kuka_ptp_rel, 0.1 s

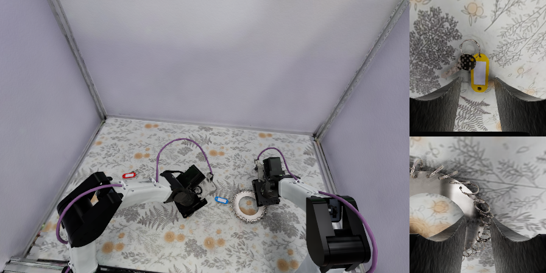R joints 8 101 55 -24 0 -4, 330 -258 17, 35 6 -94, 22 -98 2, 33. L joints -44 108 66 -25 5 9, 271 37 17, 22 -30 -93, -81 -58 -1, 45. Camera -87 -32 847, 67 4 -74, 9 -100 3

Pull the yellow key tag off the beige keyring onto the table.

R: GRIP(0.0)
L: PTP_REL {A1 0.09, A2 -0.16, A3 0.20, A4 -0.35, A5 0.04, A6 0.10}
L: GRIP(45.5)
